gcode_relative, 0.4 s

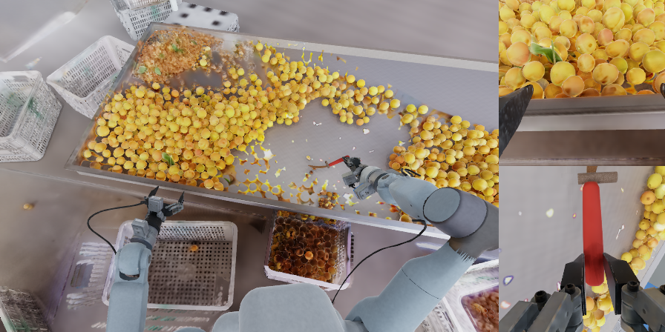R 626 -383 481, 78 17 -61, 48 47 74, 17. L 539 323 522, 92 -27 -29, -29 -96 -2, 101. Camera 54 55 1492, 50 -3 -87, -9 -100 -1

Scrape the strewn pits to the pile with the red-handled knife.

T1 G91 G1 X20.2 Y6.8 Z-0.5 A0.1 B0.2 C1.5 S0.0
